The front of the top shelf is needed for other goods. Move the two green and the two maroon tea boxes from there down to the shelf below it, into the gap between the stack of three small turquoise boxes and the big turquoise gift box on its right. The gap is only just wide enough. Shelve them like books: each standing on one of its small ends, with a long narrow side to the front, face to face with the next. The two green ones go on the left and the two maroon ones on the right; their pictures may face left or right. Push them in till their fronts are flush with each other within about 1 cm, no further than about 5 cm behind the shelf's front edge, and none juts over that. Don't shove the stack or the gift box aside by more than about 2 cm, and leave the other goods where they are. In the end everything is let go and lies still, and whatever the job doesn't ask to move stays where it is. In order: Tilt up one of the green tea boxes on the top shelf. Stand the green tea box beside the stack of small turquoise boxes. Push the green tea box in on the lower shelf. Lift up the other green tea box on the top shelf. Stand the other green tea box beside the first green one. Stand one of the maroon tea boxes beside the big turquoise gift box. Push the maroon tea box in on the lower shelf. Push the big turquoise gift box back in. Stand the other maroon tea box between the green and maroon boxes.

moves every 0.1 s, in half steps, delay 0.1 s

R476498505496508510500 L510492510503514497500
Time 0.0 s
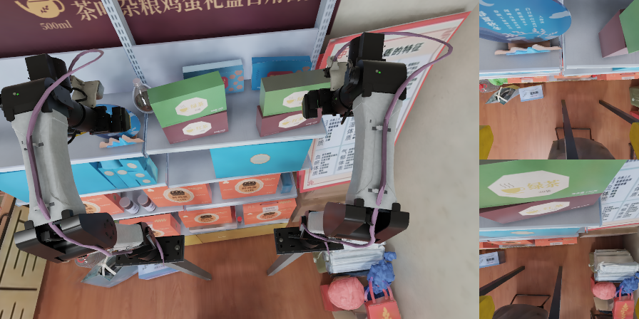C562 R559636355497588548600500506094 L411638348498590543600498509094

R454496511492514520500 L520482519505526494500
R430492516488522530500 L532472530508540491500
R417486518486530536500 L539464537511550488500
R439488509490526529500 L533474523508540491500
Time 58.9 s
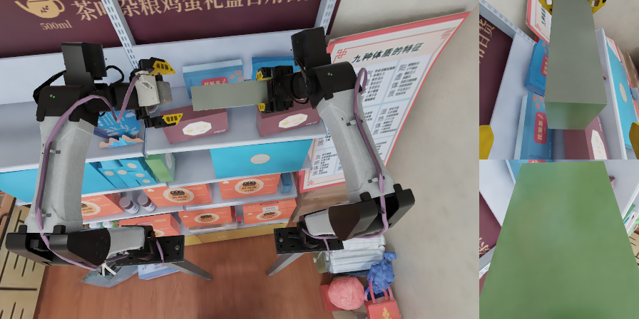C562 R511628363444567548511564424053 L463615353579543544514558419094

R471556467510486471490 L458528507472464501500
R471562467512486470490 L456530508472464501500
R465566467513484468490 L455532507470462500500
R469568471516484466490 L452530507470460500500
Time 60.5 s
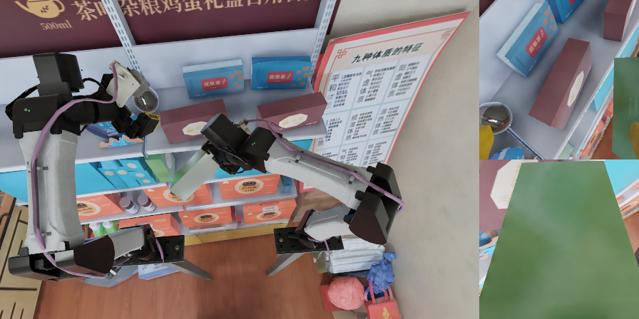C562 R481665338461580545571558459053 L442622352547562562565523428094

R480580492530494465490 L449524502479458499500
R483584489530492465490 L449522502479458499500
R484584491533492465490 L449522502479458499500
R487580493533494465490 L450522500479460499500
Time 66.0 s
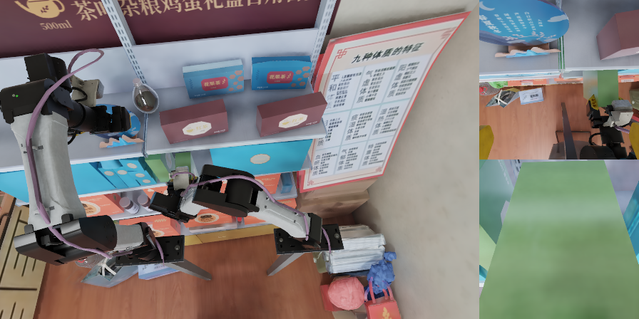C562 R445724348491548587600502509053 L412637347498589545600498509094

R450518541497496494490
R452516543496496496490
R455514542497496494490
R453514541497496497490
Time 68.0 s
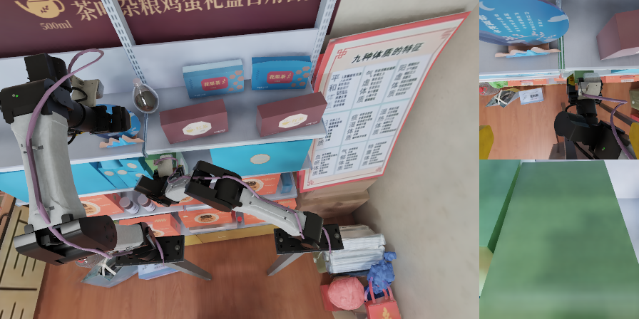C562 R430731363492549587599498510053 L412637347498589545600498509094

R485504505
R485504505
R486504503
R490504502
R493502499
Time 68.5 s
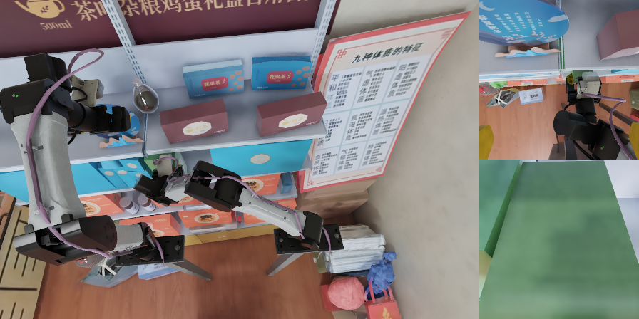C562 R428731364491549587599499511053 L412637347498589545600498509094

R494502500
R494502500
R496502499
R496502499
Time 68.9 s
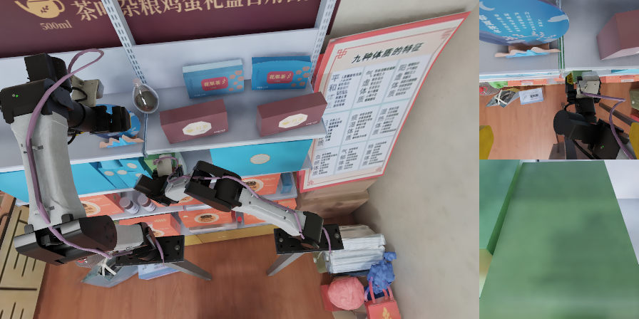C562 R428731364491549587599499511053 L412637347498589545600498509094

hold
hold
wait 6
R499500499500500500540
R499500499500500500540
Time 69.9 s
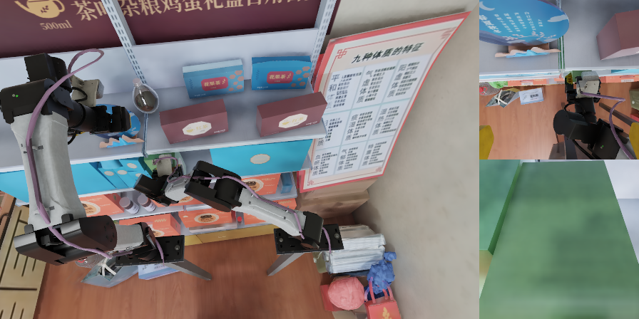C562 R428731364490549587599500511056 L412637347498589545600498509094

R501502499499500499535
R513506498500502494500
R516510498500502492500
R516510498500502492500
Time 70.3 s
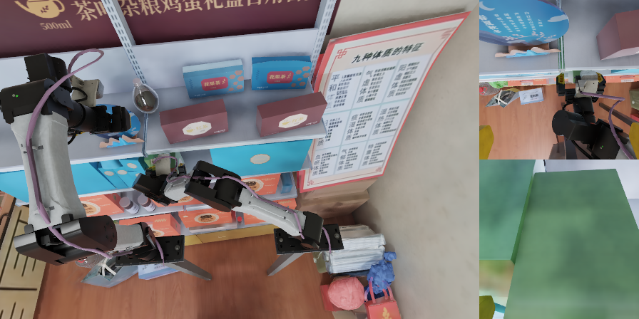C562 R426730364488548587599504512094 L412637347498589545600498509094

R516510498500502492500
R514510497500502492500
R516514474504502493500
R517518450510502495500
R519524430513502498500
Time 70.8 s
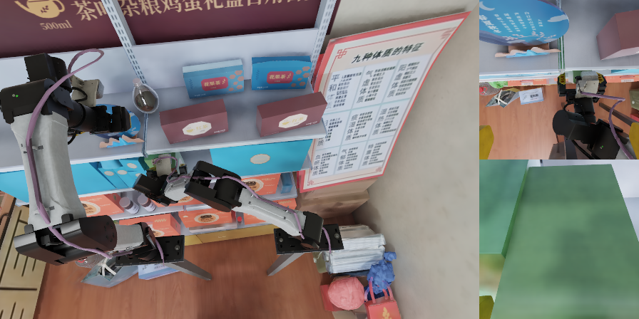C562 R428732363490549587599501511094 L412637347498589545600498509094

R509518418516500501500
R500532445516502507500
R499552477516504509500
R504560501513506507500
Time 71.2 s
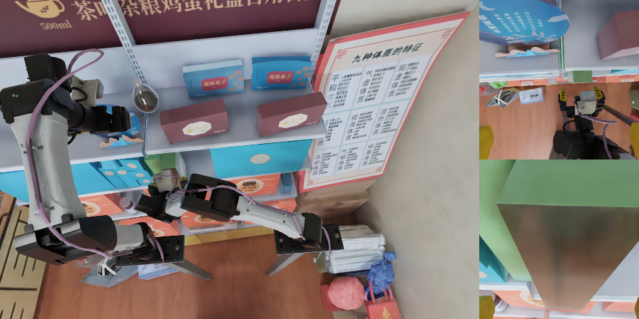C562 R429738350489545588599497514094 L412637347498589545600498509094

R503564514513506507460
R491554516513506510460
R482540516515504514461
R485548513513504512481
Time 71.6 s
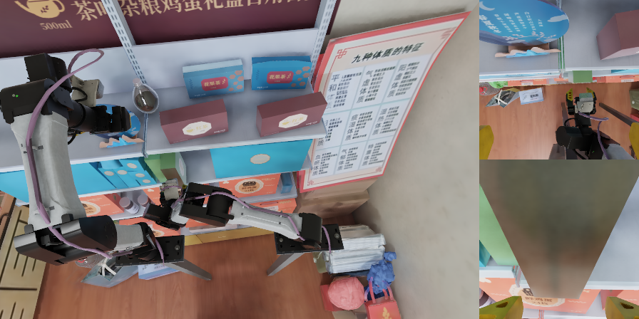C562 R431751350490543590599496513055 L412637347498589545600498509094

R490554510513502510490
R488532524510502507500
R488508536509502505500
R483480550509502505500
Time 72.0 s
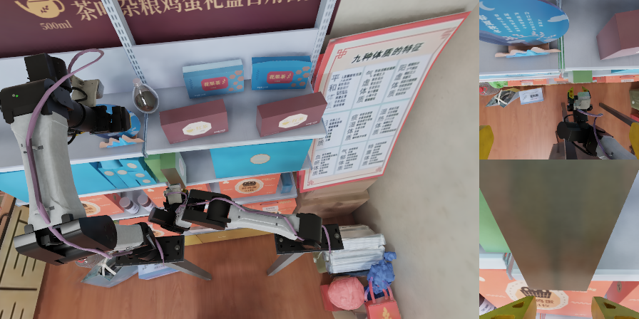C562 R431763350490540591599498512037 L412637347498589545600498509094

R478470559506502508500
R481476556504502507500
R486486544
R487492534
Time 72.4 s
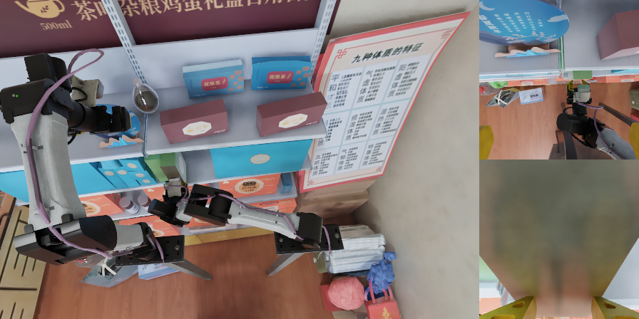C562 R430761359491537592600499510036 L412637347498589545600498509094

R488494530
R487494529
R487494529
R488494530
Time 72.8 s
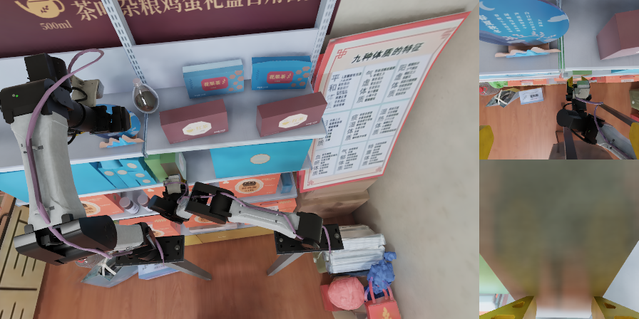C562 R429761362492537593600498510036 L412637347498589545600498509094

R488494530
R488494527
R489494523
R491492516
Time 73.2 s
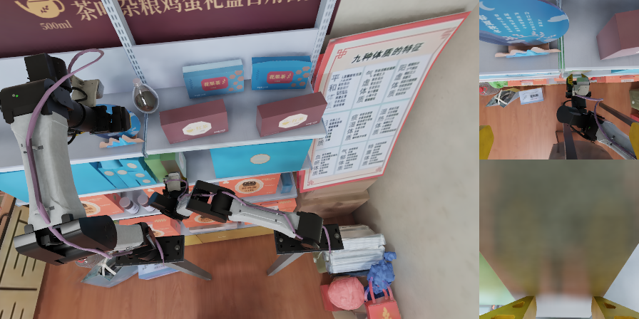C562 R429762364492537593600498510036 L412637347498589545600498509094

R490492513
R490492513
R490492513
R490492510
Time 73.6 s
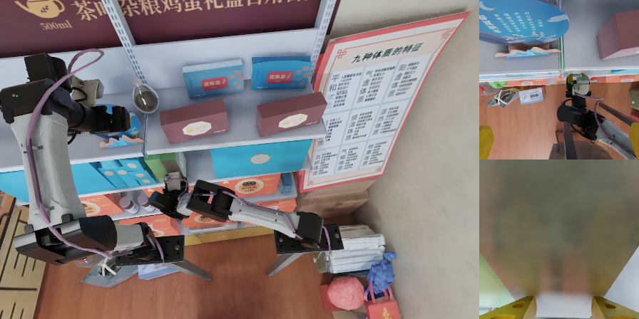C562 R429762365491537592599498510036 L412637347498589545600498509094

R492494509
R493494502
R494496500
R496496499
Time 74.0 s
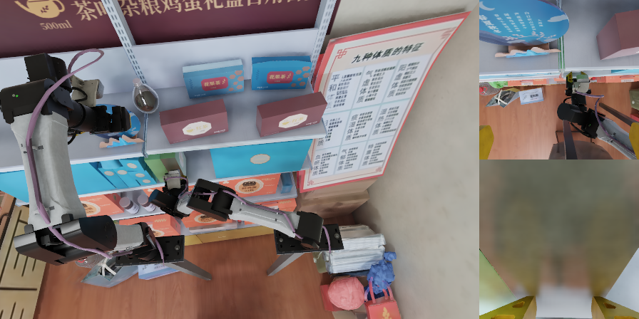C562 R428761366491537592599499510036 L412637347498589545600498509094

R496496499
R497496497
R497496497
hold
R497498497
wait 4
R502498472
R505498442
R513478427492502503500
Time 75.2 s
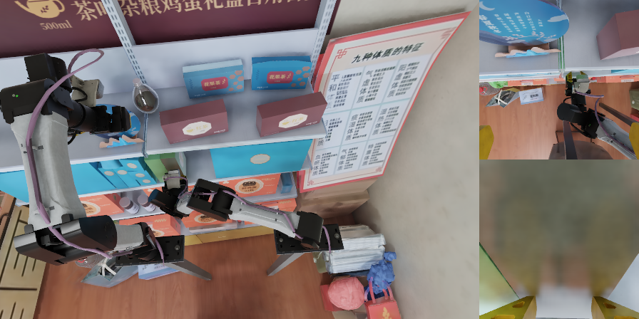C562 R428761366490537592599501511036 L412637347498589545600498509094

R515448420486504506500
R512392443475512518540
R506350462468516528540
R516342468461520532540
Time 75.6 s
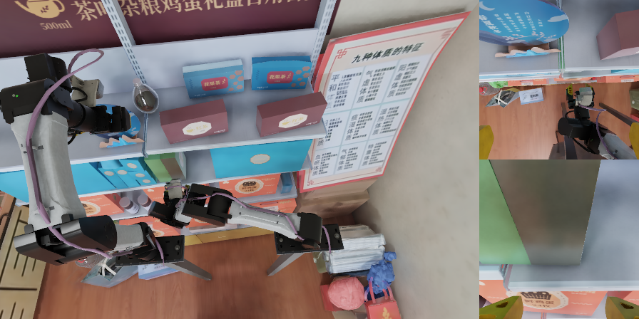C562 R431757353490545589599502510065 L412637347498589545600498509094

R533358468456520530519
R553386464451520523510
R567404467447520516500
R573410469447520513500
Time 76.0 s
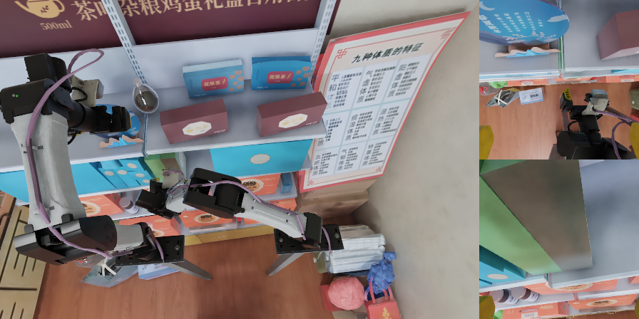C562 R430734350486556582598522502094 L412637347498589545600498509094

R573406472447520513500
R574404474448518514500
R576404475445518514500
R579408478445518514500
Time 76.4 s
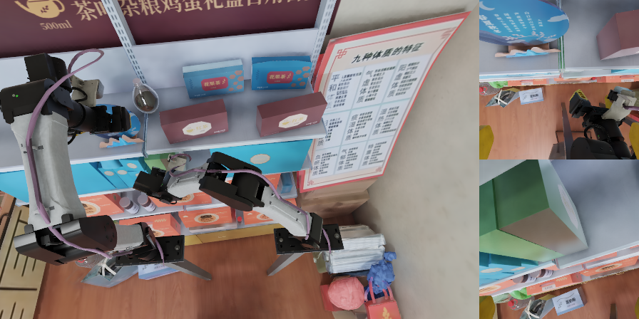C562 R437714348485573566593534485094 L412637347498589545600498509094

R580410479445518514500
R583414479447518513500
R583414476447516513500
R580412479445516514500
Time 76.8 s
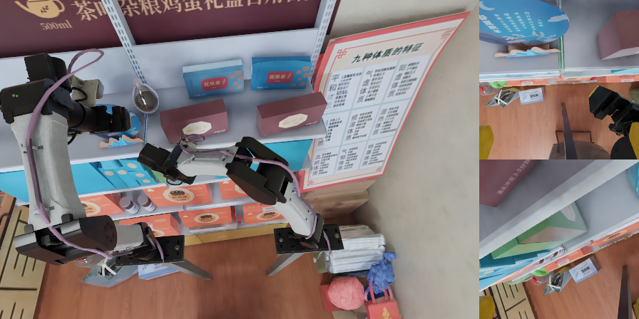C562 R444697349479584550585541467094 L412637347498589545600498509094

R573406481445516517500
R565396487448516520500
R559392487448516523500
R559396490450516524500
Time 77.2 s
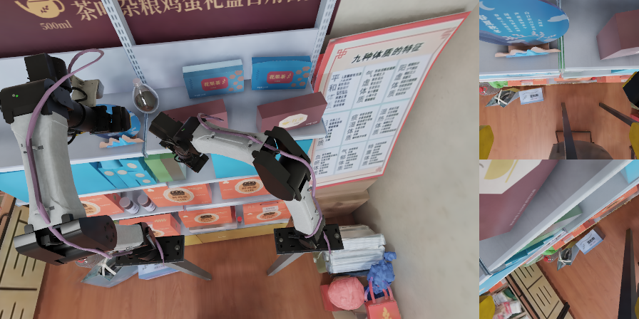C562 R453683352473590533576541450094 L412637347498589545600498509094

R561404494450516524500
R559416501448516523500
R555422508450516524500
R550438517448516526500
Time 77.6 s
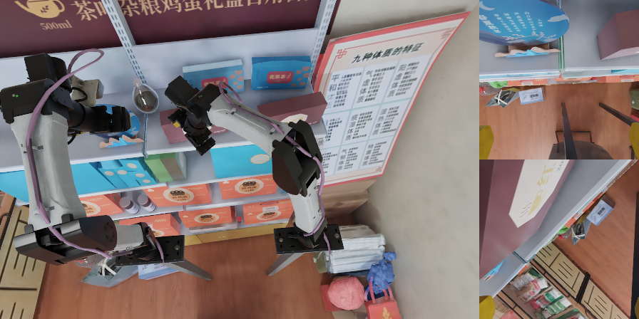C562 R459667359461590519563541434094 L412637347498589545600498509094

R547462523446516523500
R543492530441516522500
R539508531440514520500
R538514530440514523500
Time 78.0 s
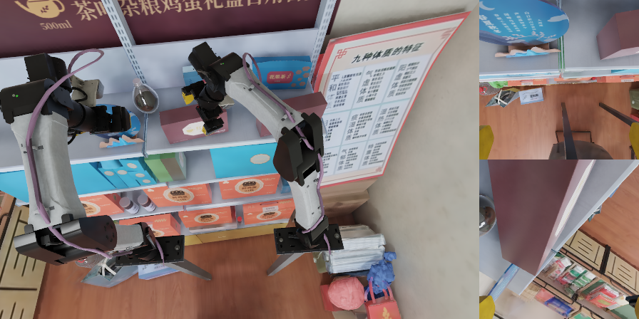C562 R466658370449586509548537420094 L412637347498589545600498509094

R535510530443514526500
R529512525444514527500
R522512518448512526500
R514512502455508521500
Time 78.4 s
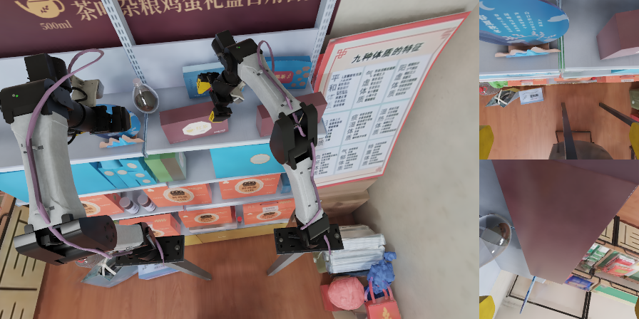C562 R472660382439579498535525410094 L412637347498589545600498509094

R510510495458506518500
R507508493462506517500
R507508493467506515500
R508512491468504511500
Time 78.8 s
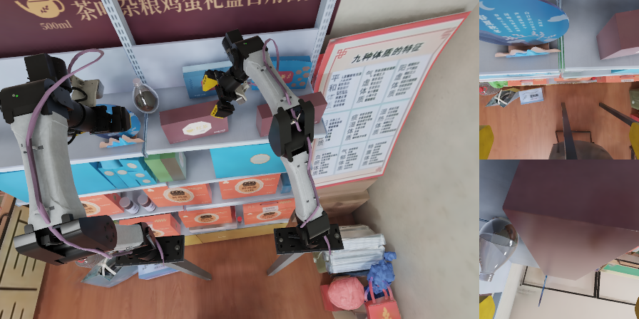C562 R474662387432573491529516406094 L412637347498590545600498509094

R505508486473502508500
R504508487476502508500
R505510483475502506500
R507512487473502508500
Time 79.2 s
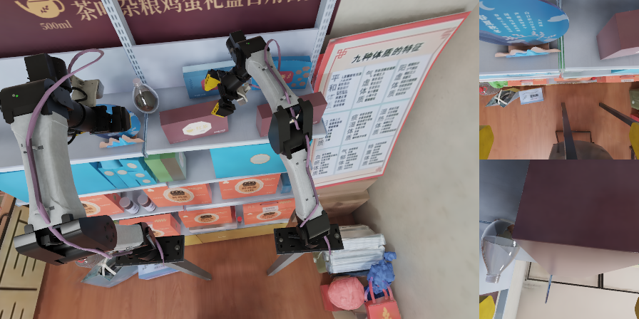C562 R474663388430570489527512404094 L412637347498590545600498509094

R508516491473504508500
R508514488475502506500
R505506483479502505500
R502502480482500505500
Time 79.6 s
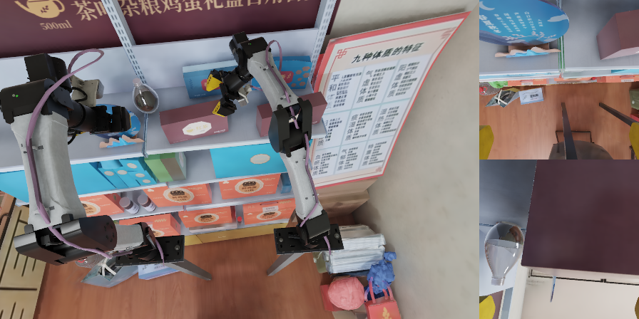C562 R475665390427567487525508403094 L412637347498590545600498509094

R502500477483500503500
R502502477483500503500
R502502477484500502500
R504502479484500502500
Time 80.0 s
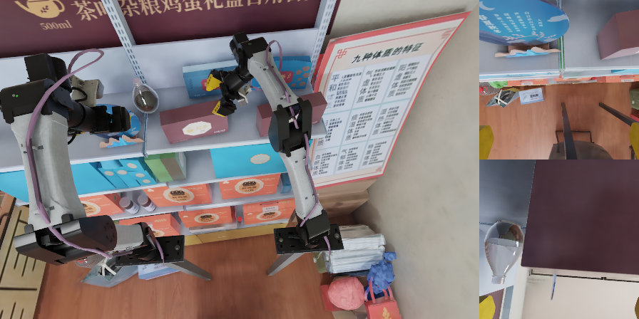C562 R475665390427566486525506403094 L412637347498590545600498509094

R504500484489500500500
R504496490
R503496497
R501498499
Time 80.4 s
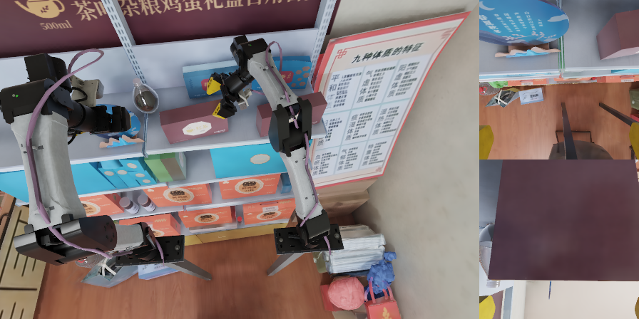C562 R475665388426565482525501403094 L412637347498590545600498509094

hold
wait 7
R499514501504500490500
R497532500506500479500
R494548500509500467500
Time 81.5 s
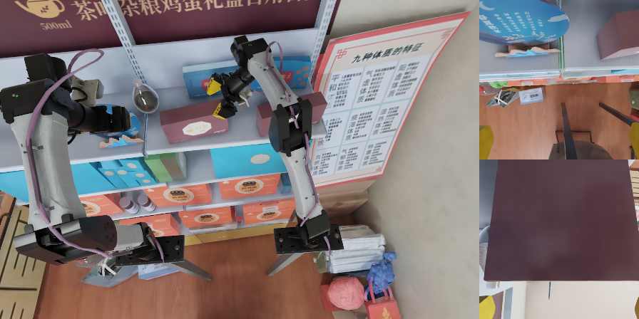C562 R476665388427566482524500403094 L412637347498590545600498509094

R494560500510502463500
R494550500508500469500
R499550504508502471500
R503544508509502473500
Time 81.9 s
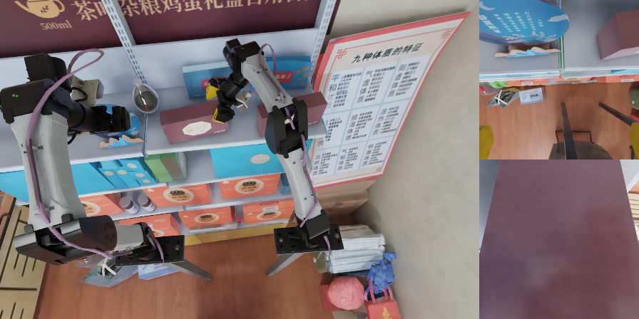C562 R474671387437576484525500403094 L412637347498590545600498509094

R503540508505502477500
R502534504502502483493
R500528503501500487493
R500524503501500490500
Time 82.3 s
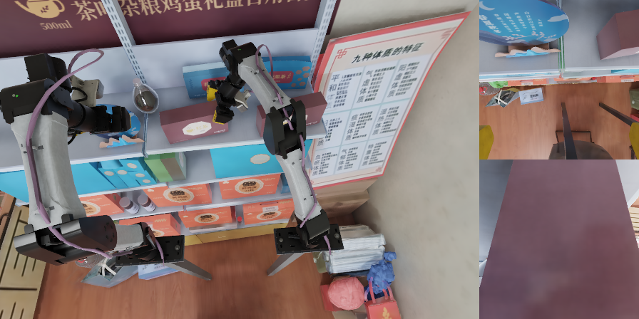C562 R475673387442580487524501403090 L412637347498590545600498509094

R500522503500500492500
R499522501498500493500
R499520501
R499512501500500497490
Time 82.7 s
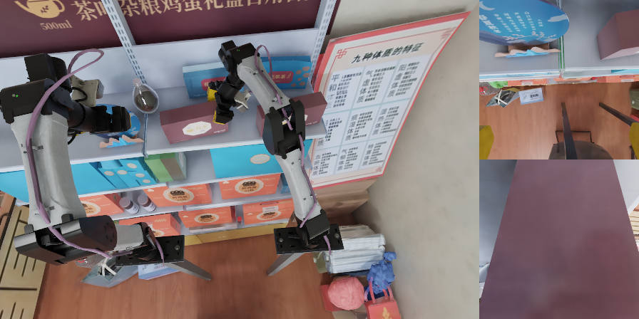C562 R475675387444582487524501403088 L412637347498590545600498509094

R500502503501500499490
R499496501503500500494
R499496501
R499496501
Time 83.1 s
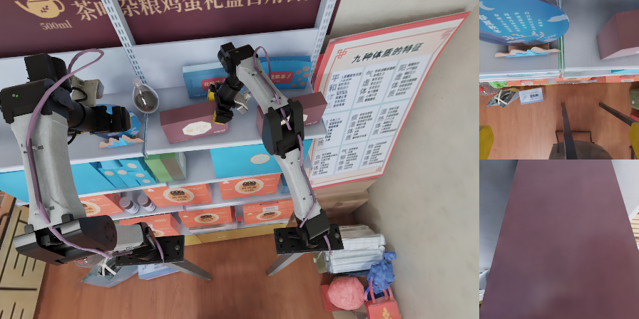C562 R475677388446583486524500403078 L412637347498590545600498509094

R500496500
R500496500501500501460
R500496500501500501460
R500496500500500500460
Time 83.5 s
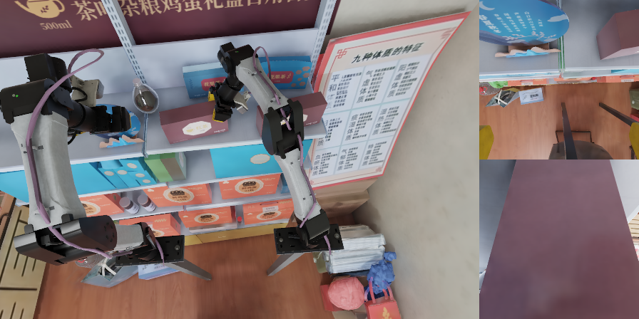C562 R475677388446583487524500403058 L412637347498590545600498509094

R501496499499500501460
R500496497499500501460
R500496500501500501460
R510482487
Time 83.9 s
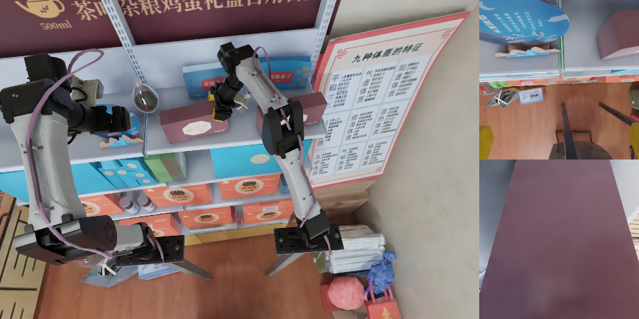C562 R475677388446583487524500403055 L412637347498590545600498509094

R519468474
R518468475
R512468484
R504470493
